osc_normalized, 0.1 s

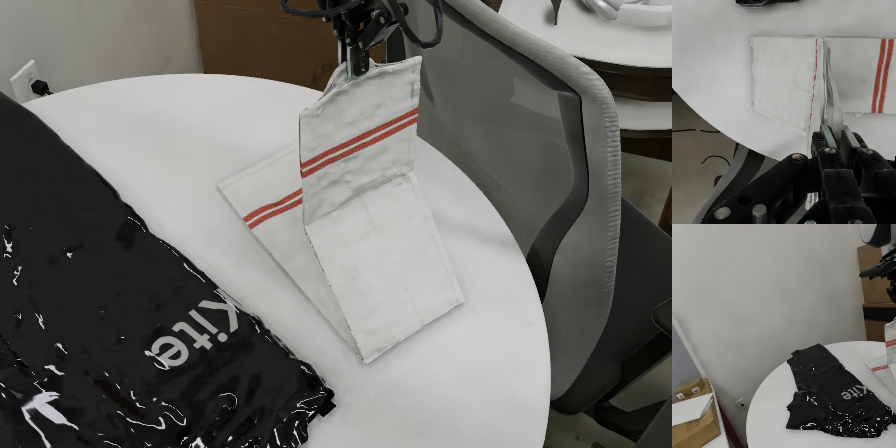R 557 -166 310, -5 2 -100, 98 -20 -5, 9. Camera 139 317 788, 45 -50 -74, -74 -67 0

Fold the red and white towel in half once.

[0.048, -0.012, -0.051, 0.002, 0.009, -0.006, 1.00]
